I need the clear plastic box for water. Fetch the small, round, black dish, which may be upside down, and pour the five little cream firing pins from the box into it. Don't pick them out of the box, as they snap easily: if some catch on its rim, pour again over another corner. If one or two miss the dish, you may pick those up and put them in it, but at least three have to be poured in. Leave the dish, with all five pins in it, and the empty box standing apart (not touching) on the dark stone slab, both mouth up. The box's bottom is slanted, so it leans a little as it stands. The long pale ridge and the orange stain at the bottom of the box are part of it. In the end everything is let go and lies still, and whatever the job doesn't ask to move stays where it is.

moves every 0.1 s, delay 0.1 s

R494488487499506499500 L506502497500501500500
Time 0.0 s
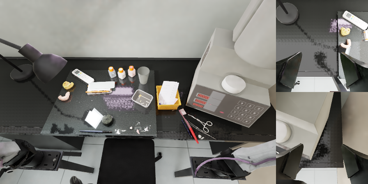C555 R652591326507557582600500491087 L340588341507555583600498492087

R487476474499512499500 L511504494500503500500
R470462460499518499500 L518507490500504500500
R454451449500522499500 L524504487501506501500
R435455449500521502500 L530502485502508502500
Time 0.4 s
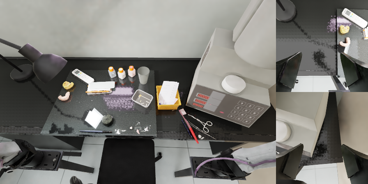C555 R649584320518557580598496481087 L341591339509557582600496492087

R425466454500519505500 L533503484503510502500
R418485464499513510500 L537506483502511501500
R415498471498509513500 L540508483502512499500
R412510480497500515500 L542507484502513499500
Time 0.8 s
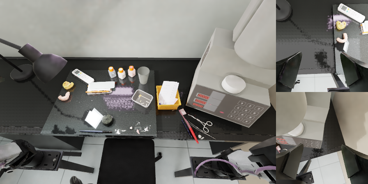C555 R628570307532553578594493466087 L348593335511557582599500487087

R410516484497495516500 L542508484502514498500
R413522487495487517500 L542508484502514498500
R416525488493482517500 L542508484502514498500
R427527491491479516500 L543508483502514498500
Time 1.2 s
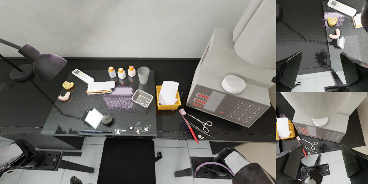C555 R599572305516557581598503479087 L358597330518556580597500477087

R435527492490477514500 L543508483502514498500
R445526495488477512500 L543509483502514498500
R449524497488476510500 L542509484502514497500
R451523500487476507500 L541509484501514497500
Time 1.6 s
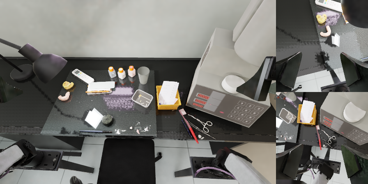C555 R577580304483564575598514510087 L369600326527556579594502466087

R452524504486475505500 L540509484501514497500
R449527512486475501500 L540509484501514496500
R446528519488476499500 L539510484501513496500
R439529523491478496500 L538509485500512496500
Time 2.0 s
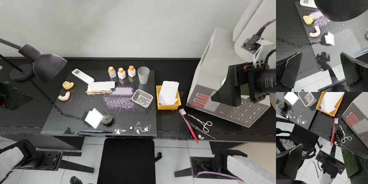C555 R559588305457573553588523541087 L381603322538555575588503453087

R436529526494481494500 L537508486501511496500
R433529526498485493500 L532507489502509497500
R433529525501489493500 L527507492502507498500
R432529522504493493500 L525504495503506498500
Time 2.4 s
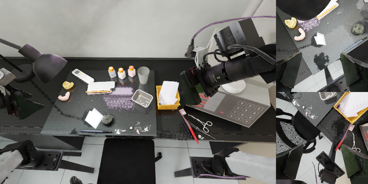C555 R537600310450582529575523563087 L394607316551554567579500439087

R430530521506496494500 L523503497503505498500
R429532519508500495500 L522502498504505498500
R429532518509502496500 L521501499504504498500
R429532515511504497500 L520500500505504498500
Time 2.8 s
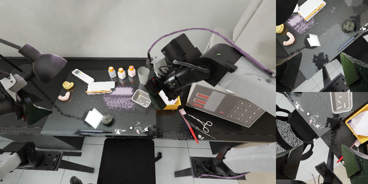C555 R513612313454585524568516572087 L403611313559554560571499430087

R428532514512506499500 L519499501505504498500
R426530513514508501500 L517498503505503497500
R425527512516510504500 L516497503505503497500
R426524512517512507500 L516496503505503497500
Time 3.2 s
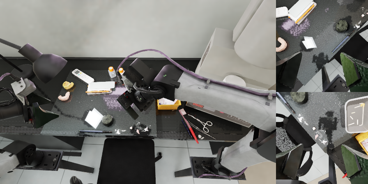C555 R491628312460587529567506574087 L409613311565553554565499424087

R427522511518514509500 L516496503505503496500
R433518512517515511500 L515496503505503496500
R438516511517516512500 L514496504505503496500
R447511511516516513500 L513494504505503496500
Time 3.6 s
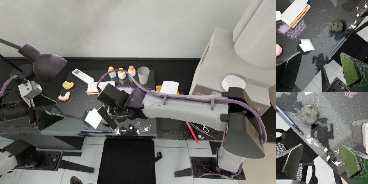C555 R471641311460581543571498570087 L414615310569552551560499420087

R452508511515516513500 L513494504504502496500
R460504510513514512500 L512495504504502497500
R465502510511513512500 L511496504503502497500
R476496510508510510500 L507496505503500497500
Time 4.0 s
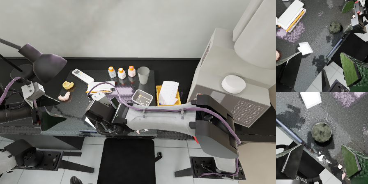C555 R459649311460573555578496562087 L418615309572550548556499417087

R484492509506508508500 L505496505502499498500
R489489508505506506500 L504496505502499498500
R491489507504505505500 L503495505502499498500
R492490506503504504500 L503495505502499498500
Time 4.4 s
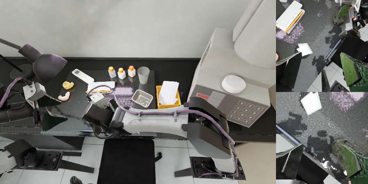C555 R455649312460569559581497558087 L419615309573550548555499417087

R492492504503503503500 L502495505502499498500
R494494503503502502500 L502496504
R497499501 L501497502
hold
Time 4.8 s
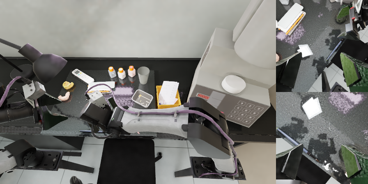C555 R453647313459567562583498556087 L419614310573548549556500417087

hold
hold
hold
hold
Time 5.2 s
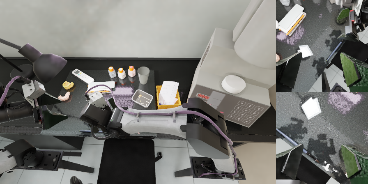C555 R453648313460566563583498556087 L419613311573548549556500417087

R512499500499501500500
R525499500499502500500
R541499500499504500500
R552492500499505501500
R548479503500506504500
R544475507501506506500
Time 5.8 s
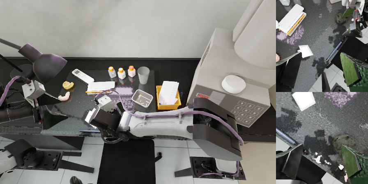C555 R465653310464570562584494554087 L419613311573548549556500417087

R537480507501506505500
R535487505500505503500
R524491504500503503500
R516491503500502502500
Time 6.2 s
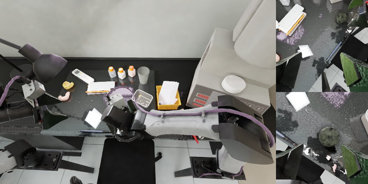C555 R475649312465569564586497550087 L419613311573548549556500417087

R510490503501502503500
R508490503
R508490502
R509490502
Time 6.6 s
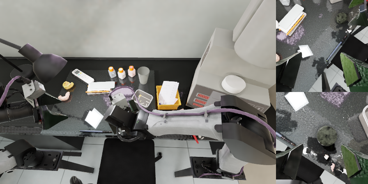C555 R476649312465568564587497550087 L419613311573548549556500417087

R507491503
R505494503
R503499501
R502503499
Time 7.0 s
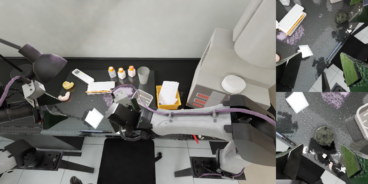C555 R478646313464567565587499549087 L419614311573548549556500417087

R501502499
hold
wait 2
R499512505499496499500
R498523510499492499500
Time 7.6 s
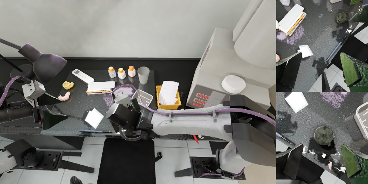C555 R478647313465567565587499548087 L419614311573548549556500417087

R495530512499491499500
R491534511498490499500
R486535506498491499500
R486534504498492498500
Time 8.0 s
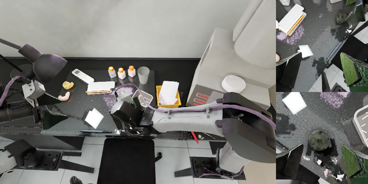C555 R479652318463566565586499550087 L419614311573548549556500417087

R488529502498493498500
R490525501498494498500
R492519500498494499500
R493516499498495499500
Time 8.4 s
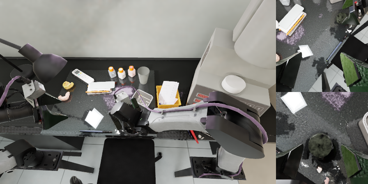C555 R477657319462566564585499552087 L419614311573548549556500417087

R494515498498495498500
R496516497497495497500
R497517497497495497500
R497517497497495497500
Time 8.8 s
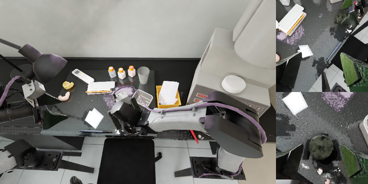C555 R476657320460566564585499553087 L419614311573548549556500417087

R497514497498496498500
R497506498
R497501499
hold
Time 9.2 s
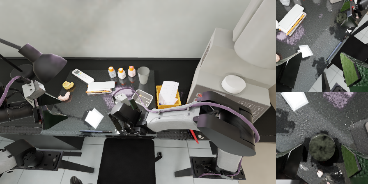C555 R476661319460568561583499556087 L419613311573548549556500417087

hold
hold
hold
hold
R501500500500501499460
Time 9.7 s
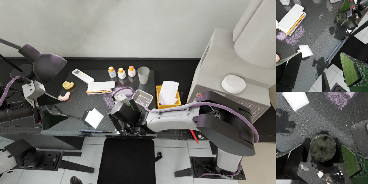C555 R475661319459568561582499557087 L419614311573548549556500417087

R501500500500501499460
R501500500500501499474
R501500500500500499486
R501500500500500499486
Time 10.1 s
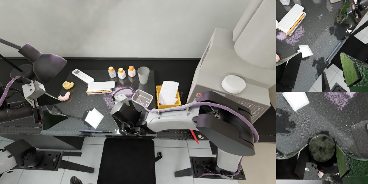C555 R475661319459568561582499557061 L419614311573548549556500417087

R501500500500500499486
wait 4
R501484500499501501490 L507499499501500498500
R500469500499502502490 L514498498503501496500
R499456502496506513490 L521495497504501493500
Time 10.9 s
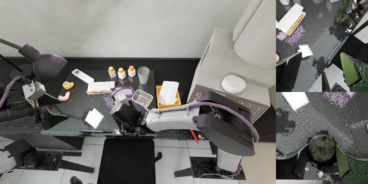C555 R476661319460569560582498557061 L420614310573548548555500417087

R496443503493510524490 L525489502506499490500
R494441505490514535490 L529484506508498486500
R494449503487514539490 L532482508509498484500
R493462500485513541490 L534480510509498481500
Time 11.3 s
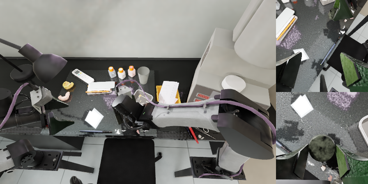C555 R476649320455565561587515548061 L427617306578544545550499414087

R488464500484512543490 L535476511509498480500
R483457501485511546490 L534475513509498479500
R481448502486510548490 L535475514509499479500
R480443503486509550490 L533477515508500478500
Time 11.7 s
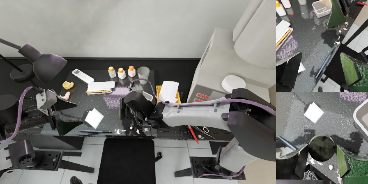C555 R476648321446561558584546529061 L436616307584531545548498412087

R481440502486508550490 L532476515508502478500
R482439502486506550490 L531473515508503477500
R484437501486504550490 L531471513508505476500
R486434501486502551490 L529470511508506476500
